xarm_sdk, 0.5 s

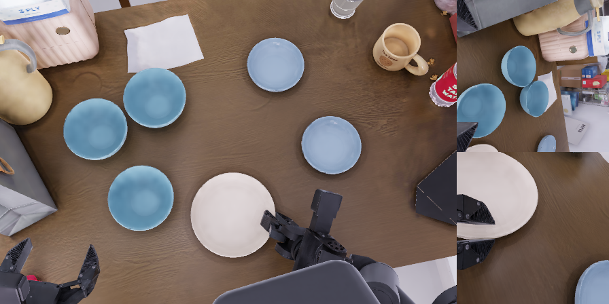R 246 -77 34, 52 22 -83, -29 -86 -41, 21. L 267 318 235, 78 -25 -58, -30 -96 1, 108. Camera 155 44 1114, 23 -5 -97, -19 -98 0
right.set_servo_cartesian([245.6, -77.5, 34.2, -153.4, -22.4, -29.5])
right.set_gripper_position(165)
left.set_servo_cartesian([267.4, 318.3, 235.0, 178.8, -54.8, -16.2])
left.set_gripper_position(850)

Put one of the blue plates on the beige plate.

right.set_servo_cartesian([244.6, -84.7, 55.4, -153.7, -22.5, -29.3])
right.set_gripper_position(171)
